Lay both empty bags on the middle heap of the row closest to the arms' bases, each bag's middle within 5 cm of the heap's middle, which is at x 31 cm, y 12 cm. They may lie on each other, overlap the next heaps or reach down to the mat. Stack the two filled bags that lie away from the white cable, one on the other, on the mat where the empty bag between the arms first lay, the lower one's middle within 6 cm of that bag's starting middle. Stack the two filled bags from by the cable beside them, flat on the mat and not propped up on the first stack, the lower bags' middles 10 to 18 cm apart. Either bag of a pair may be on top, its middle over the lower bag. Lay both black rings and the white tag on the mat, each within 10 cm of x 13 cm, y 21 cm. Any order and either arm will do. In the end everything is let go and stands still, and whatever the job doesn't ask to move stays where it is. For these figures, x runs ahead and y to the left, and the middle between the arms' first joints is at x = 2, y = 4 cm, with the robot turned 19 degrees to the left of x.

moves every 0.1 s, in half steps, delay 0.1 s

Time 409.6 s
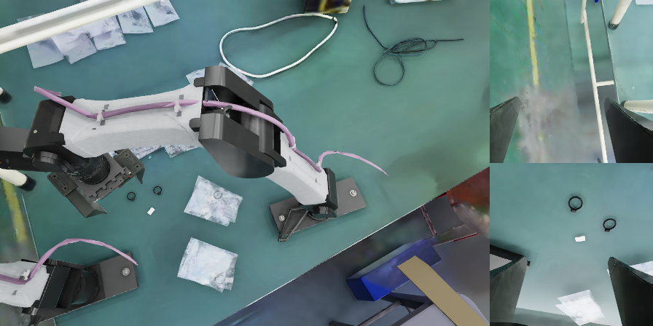C568 R442656296487599510569501573086 L337597294469553579594504535087

done
